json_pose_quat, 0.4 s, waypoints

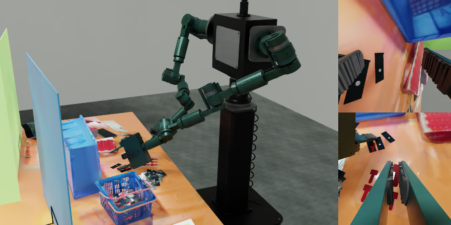R 437 -34 80, 75 -5 -66, -8 -100 -1, 8. L 607 7 51, 71 -49 -51, 28 -46 84, 80. Camera 932 1682 911, -31 -89 -34, -94 34 0
{"right": {"position": [0.437, -0.034, 0.080], "rotation": [0.011, 0.911, -0.039, 0.409], "gripper": 0.008}, "left": {"position": [0.607, 0.007, 0.051], "rotation": [0.410, 0.809, 0.317, 0.279], "gripper": 0.080}}

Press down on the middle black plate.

{"right": {"position": [0.458, -0.023, 0.059], "rotation": [-0.011, 0.918, 0.045, 0.394], "gripper": 0.006}}
